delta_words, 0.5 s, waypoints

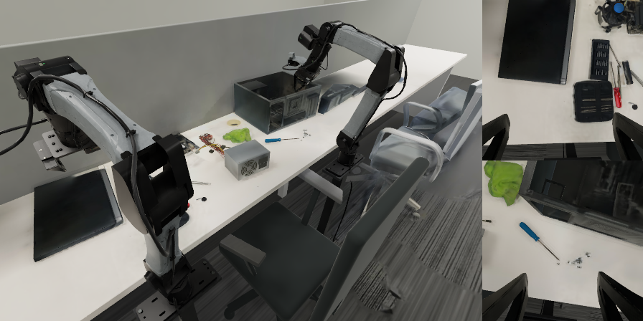R 253 388 1022, -28 93 24, 60 -3 80, 67. L -371 349 464, -29 89 35, 75 -2 66, 98. Camera 647, 0 61 79, 100 0 0

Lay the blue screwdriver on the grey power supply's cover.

R left 75 down 109 near 39 tipaway 2 ccw 33 tipright 19 close 27
